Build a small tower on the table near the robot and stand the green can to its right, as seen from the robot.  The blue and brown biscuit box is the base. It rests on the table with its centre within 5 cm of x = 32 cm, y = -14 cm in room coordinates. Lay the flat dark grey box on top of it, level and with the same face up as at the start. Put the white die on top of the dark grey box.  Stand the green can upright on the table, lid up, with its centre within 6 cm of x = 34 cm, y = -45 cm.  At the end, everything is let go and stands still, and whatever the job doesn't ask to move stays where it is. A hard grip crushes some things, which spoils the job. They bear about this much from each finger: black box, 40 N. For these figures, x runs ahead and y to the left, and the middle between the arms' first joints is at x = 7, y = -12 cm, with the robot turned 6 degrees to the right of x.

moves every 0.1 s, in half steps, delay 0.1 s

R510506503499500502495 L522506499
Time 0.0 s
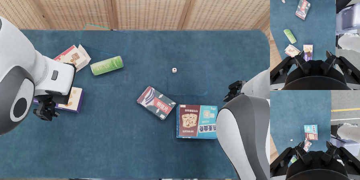C569 R571639282499600500491500400085e560555164 L450639295500600501486501401085e434555177

R519510507499500502495 L545510499499500497500
R529520510498500503486 L573518499499498497487
R538530514498498503491 L594528498499496495487
R544538517495496504491 L604536497497496493488
R540538515495496501500 L581536497496496495500
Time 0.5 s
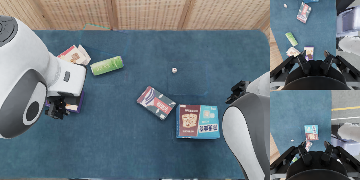C569 R574639283496600501490500401071e561554166 L461640295501600503486503401072e434555178

R540544515493496500490 L578542498494496494491
R541548513493496500490 L582544500494494494491
R545552515495496501491 L592546502494494494493
R539544512496494500500 L574540500496496495500
R540548510496494500490 L580542499496496495491
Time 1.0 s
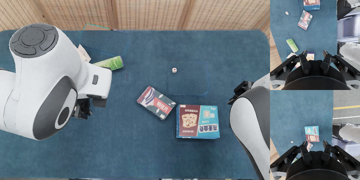C569 R578645285494600499489499401061e562552170 L473644295503600503486503401063e435553183

R540550508495494501490 L583542501494494494491
R542556509495496501491 L593544500494494494492
R536548505496496500500 L576538501493496496500
R535552504493496500491 L581540502493496496491
R535556504495494501490 L584542504492494493491
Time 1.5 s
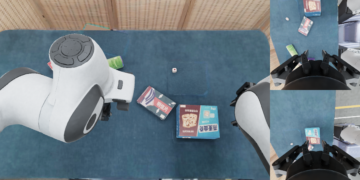C569 R582651287492600498489497401051e564550176 L487650294505600503487503401054e436550189

R536560505495494501491 L596546504493494491492
R532552505495494501500 L580540503494496494500
R530556504495496501490 L582544503493496496491
R528558503495496501490 L585546502493494496491
R530562504495496504490 L596550504492494493492
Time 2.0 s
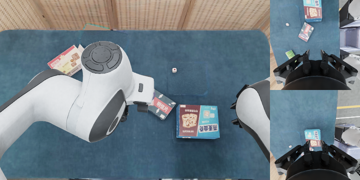C569 R586658288490599496490495401032e565548184 L501656295508600503488504401036e440548198

R527554502495496504500 L579544501492496493500
R524558503495496504494 L582548500492496493494
R523560504497496505494 L583552501492494493494
R523564504496496507494 L592558502492494493495
R517554503496496507500 L577550500491494495500
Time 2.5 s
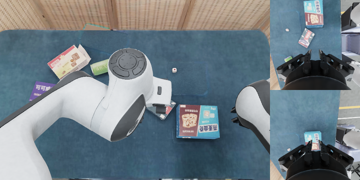C569 R590666289489599495491494401025e567547191 L514663295511599503489504401030e445547208

R515558502496498507500 L580556499491496495500
R514560504498498508500 L582560500492496493500
R515564507498498508500 L588566501494494494500
R513556505498498508500 L570556500493496496500
R514560504498498508500 L570562500493496496500
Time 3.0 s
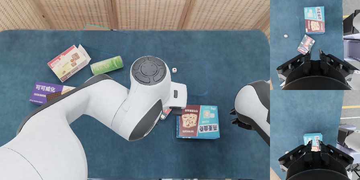C569 R593674289487599493491492401025e568547198 L527671294514599501491502400030e450548219

R511560504498498508500 L564564501495496497500
R513558505498498508500 L563564503
R511554504496498507500 L558562500
R509544505497498505500 L547550500
R508538507497498505500 L540544503
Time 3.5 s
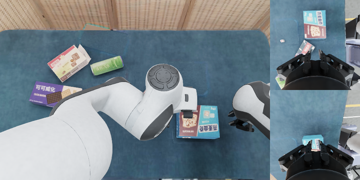C569 R594681289485598492491490401025e569547206 L536680294516599500492501400030e455550229

R507532509499498506500 L533538503498498499500
R507530509499498506500 L528536503
R508528510500498504500 L526534499
R508528507 L524532498
R507528509 L523530500
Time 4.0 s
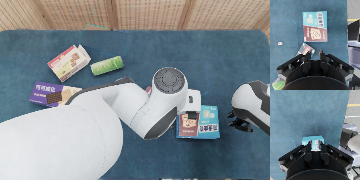C569 R595684289484598491491490401025e570548209 L540684294517599500492501400030e458552235

R506528506499496506500 L523530500497498498500
R506528506499496506500 L522530502
R506524506 L518526501
R505520508 L515522502
R505518508 L513518501
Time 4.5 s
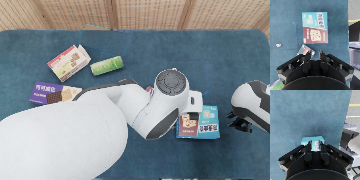C569 R595686289483598490492489401025e570548211 L542686294518598500492501400030e459553237

R505516508 L512514500
R503516507 L510514499
R504514505 L510514499
R504512505 L509514501
R503506502 L506512501
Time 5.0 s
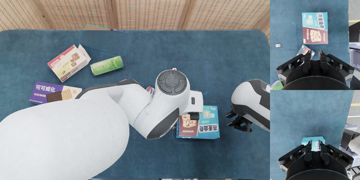C569 R595688290482598490493489401025e570548214 L542687294518598499493500400030e460554238

L503506502
hold
R498496499
R498496499 L497496501
R499496497 L497496501
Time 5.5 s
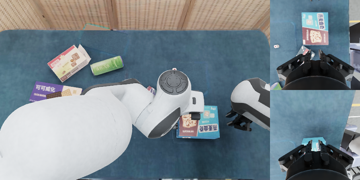C569 R596688290482598490493489401025e571549215 L544688294518598498493500400030e460555240

R499496497 L496496500
R499496497 L496496500
R498496499 L496496500
R497496498 L496496500
R497496498 L496496500
R497496498 L496496500
R497496498 L496496500
R497496498 L496496500
R497496498 L496496500
R497498498 L496496500
R498498496 L496498500
R496500495 L497500498
R496500495 L495500497
R496502495 L496502495
